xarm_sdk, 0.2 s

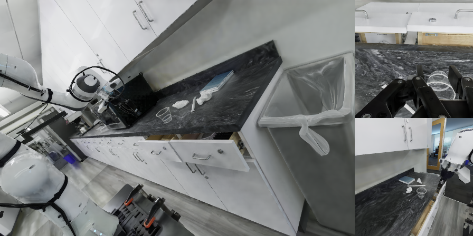R 465 200 170, 26 -8 -96, -3 100 -9, 41. Camera 122 -694 324, 50 81 -31, 62 -58 -53
arm.set_servo_cartesian([465.0, 199.6, 169.6, -174.7, 14.8, -177.2])
arm.set_gripper_position(398)

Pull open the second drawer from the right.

arm.set_servo_cartesian([471.3, 278.8, 125.0, -177.2, 14.8, -177.5])
arm.set_gripper_position(389)
